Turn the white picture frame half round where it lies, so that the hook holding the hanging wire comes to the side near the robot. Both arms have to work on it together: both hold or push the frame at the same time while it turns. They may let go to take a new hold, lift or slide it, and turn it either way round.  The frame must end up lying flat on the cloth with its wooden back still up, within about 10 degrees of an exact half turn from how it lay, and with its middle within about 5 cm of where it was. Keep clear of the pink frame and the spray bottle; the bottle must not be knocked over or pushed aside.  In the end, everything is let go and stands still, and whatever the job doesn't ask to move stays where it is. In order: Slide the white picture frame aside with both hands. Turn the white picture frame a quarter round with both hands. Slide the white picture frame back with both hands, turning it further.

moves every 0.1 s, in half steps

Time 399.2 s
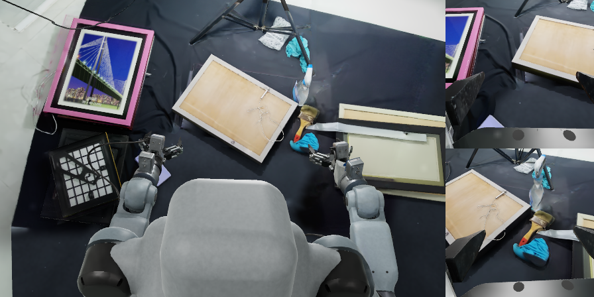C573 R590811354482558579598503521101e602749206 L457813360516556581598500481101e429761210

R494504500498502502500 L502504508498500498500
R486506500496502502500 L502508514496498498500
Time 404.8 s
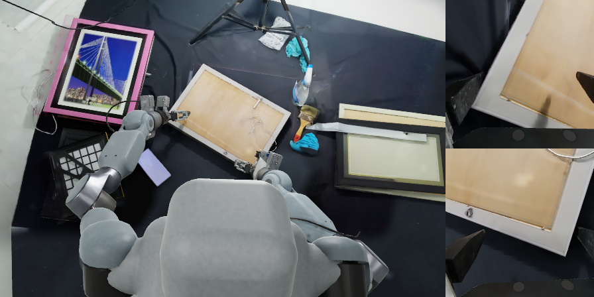C573 R527865345475586543590537478102e596765244 L462865398539580546592462489102e417757288

R429486451500500506500 L497508458496510496500e468490489
R427488453 L506506478498508496500e482488504
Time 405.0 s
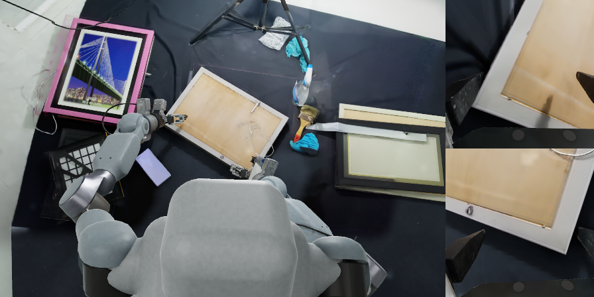C573 R523865340476587543590537477102e594765241 L459866396540580545592462487102e414756287

R423486455500502506500 L504506486500506498500
R421484453498504508500 L508504490500506496500
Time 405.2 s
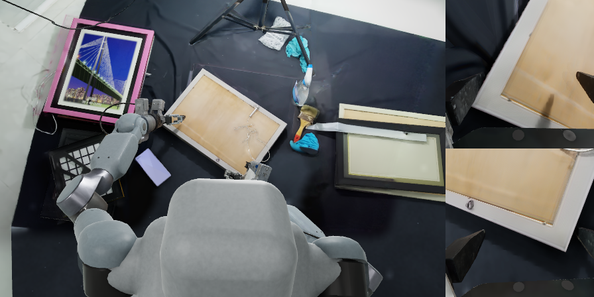C573 R518865335476587543590537475102e591766238 L458866396540580545592462485102e413755287

R421484455500504508500 L510504492500506496500
R436484471502500506500 L512506492498506496500
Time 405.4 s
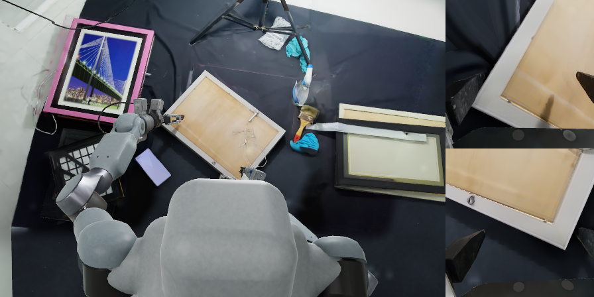C573 R513865331476587543589537474102e589767236 L457866397541579545591462484102e412755288

R452484483500498506500 L516506486498504496500
R466484495 L516506480
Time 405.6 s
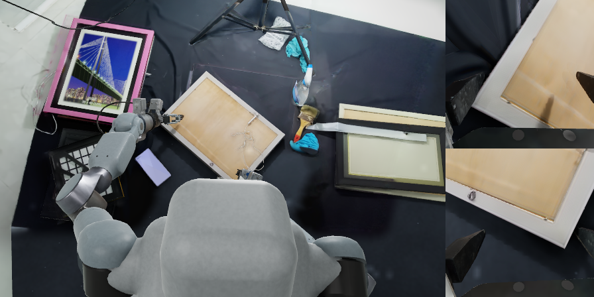C573 R511865329476588542589537473102e588767235 L456866397541579545591462483102e412755288

R482486490 L506504490
R492490482504500506500 L496502502496502496500e500488520
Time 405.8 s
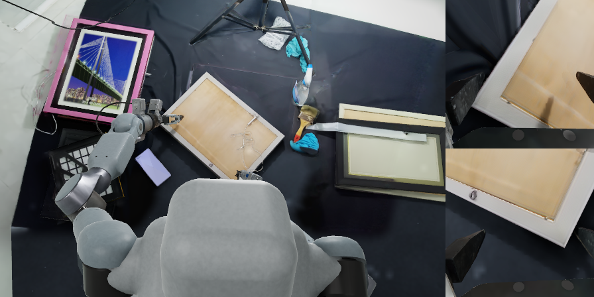C573 R510865328475587542589538473102e588767234 L456865396542579545591462483102e412755288

R506470478 L488476510e484480516
R518454474 L478450518
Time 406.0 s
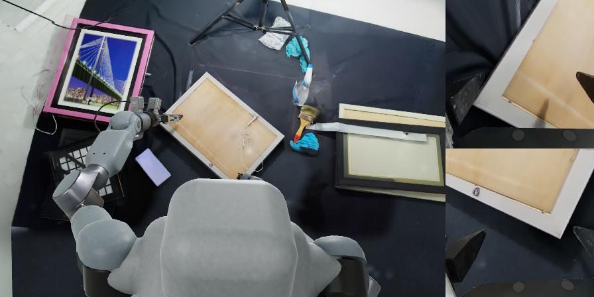C573 R511861325474586543588540474102e591765231 L454863397543580543590461483102e410752289

R522442514502496500500 L500436498500496500500
R519438552504492500500 L536434471498492498500
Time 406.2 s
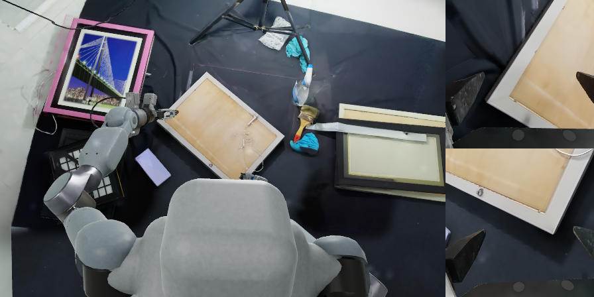C573 R513856326473587542589540476102e594764231 L453857397540580544591462487102e405751286

R525454578508492500500 L563460445496494496500
R527476578508492500500 L563478447496494496500
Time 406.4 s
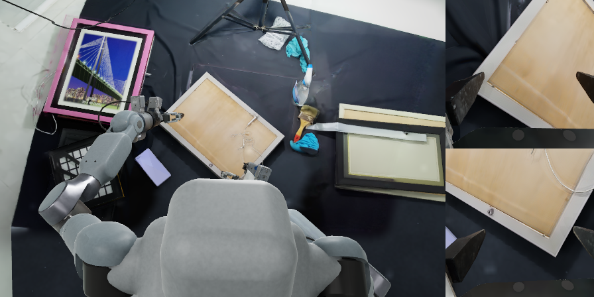C573 R515852334471585544589541480102e596764236 L459854391540581544591461490102e403752281

R525494562504492500500 L549490451496494496500e484500472
R527498562504492498500e505500534 L547492453496494496500e482496478
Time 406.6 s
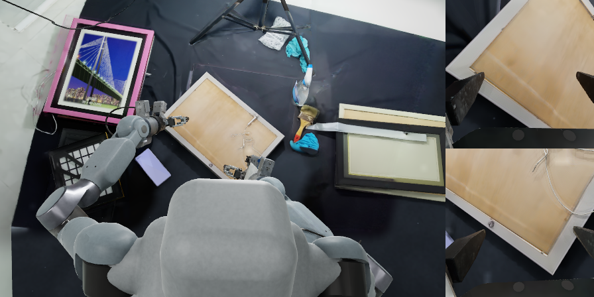C573 R518852340470585544590541483102e598763240 L463852387539581544591459493102e402753278

R529496566504492498500e507500540 L545496449496494500500
R529496562504494498500 L549498449496494498500
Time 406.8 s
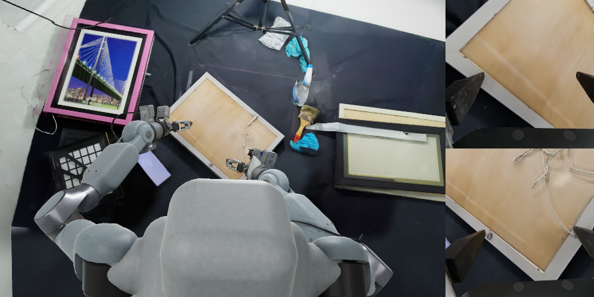C573 R519852345469584544590541486102e598763243 L466853383538582544592460495102e401753276

R529498564506492498500 L549496451496494498500
R529500566504490500500 L549494453496492498500e498506478
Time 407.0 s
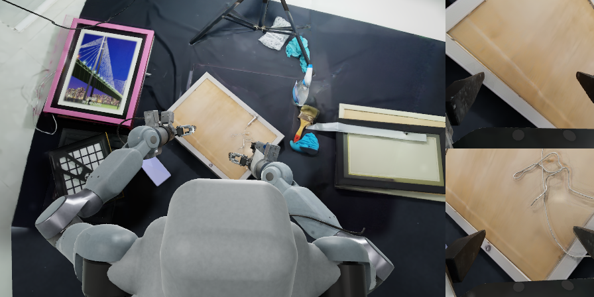C573 R522851353467583545591541490102e599763248 L471852377536582544592460500102e401755272

R531500563504492498500 L549494455496492496500e496504482
R529500562504494498500 L545498449496494498500
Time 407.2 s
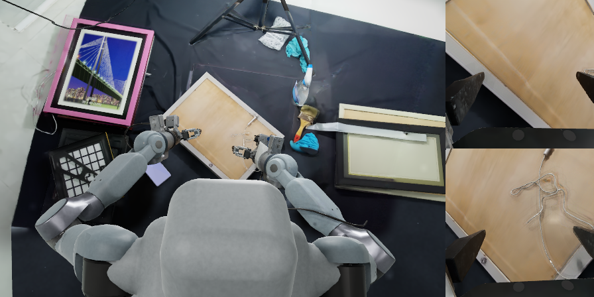C573 R525851359466583545591541494102e600762253 L475852373535583544591459503102e401755270

R527502564504492498500e519482560 L545502447496492500500
R529502562504492498500e521478562 L549500451496492498500
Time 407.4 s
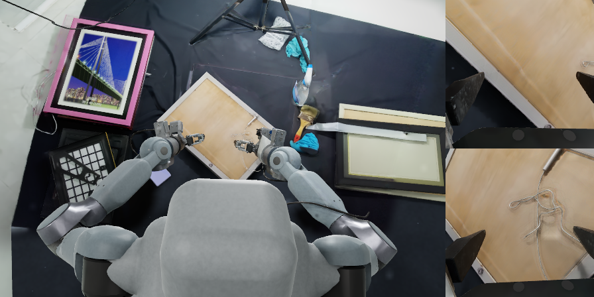C573 R527851364465582545591541496102e601761257 L478853369534583544592460506102e402756268

R531504563504492498500 L549498451496492496500
R529508560504492498500 L545500451496492498500
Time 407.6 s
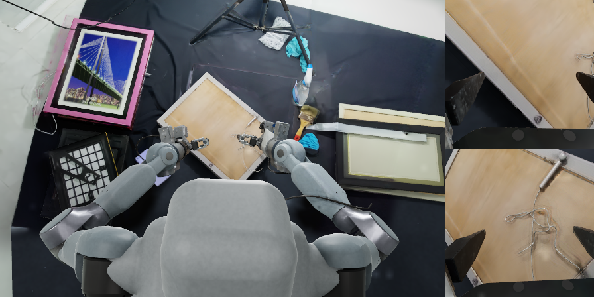C573 R530851372463581545591541500102e603759264 L483853363532584544591460510102e404758264

R529506558504492498500 L545500453496494498500
R527506560504492498500e505478558 L547500453496492496500
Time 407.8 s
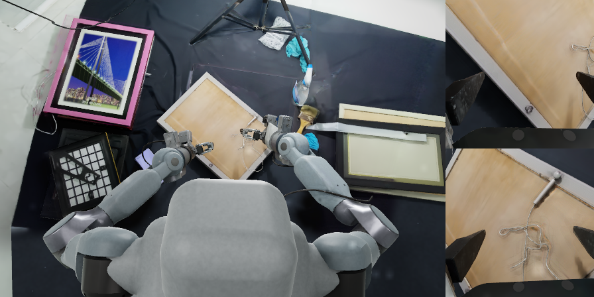C573 R533851378462581545591541504102e603757269 L487852359531584544590459513102e405760262

R527508560504492498500e503476562 L543504451494492498500
R529508556504494496500 L543506451494494498500
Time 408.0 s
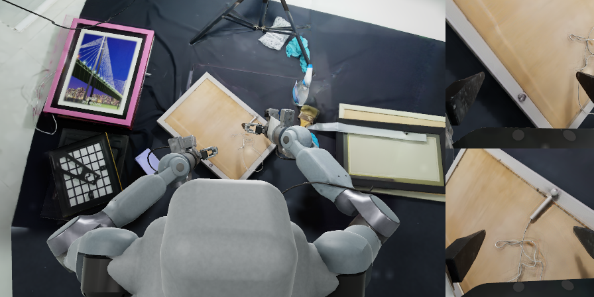C573 R535852384461580546591540507102e603755275 L491853354530585543590459516102e407761260

R523506534 L528502470
R512506524500496500500 L522502474498496498500
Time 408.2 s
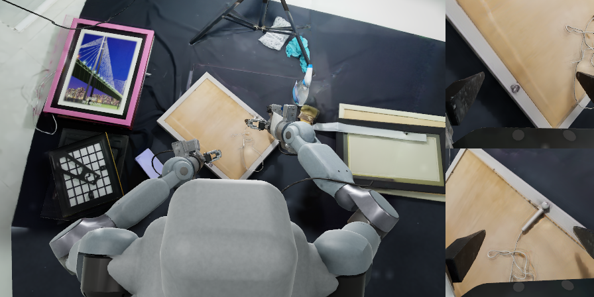C573 R537852388461580546591540508102e602754278 L493853351530585543589459518102e408762258

R508506524500494500500e499484534 L518502478
R514504528e501482534 L522502474498496498500
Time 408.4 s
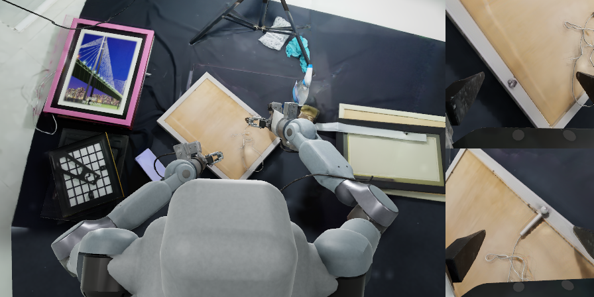C573 R538852390460580545591540510102e602753281 L495853349530585543589459519102e409763257

R512502524502496498500 L516502480
R510504516 L516502482498498500500
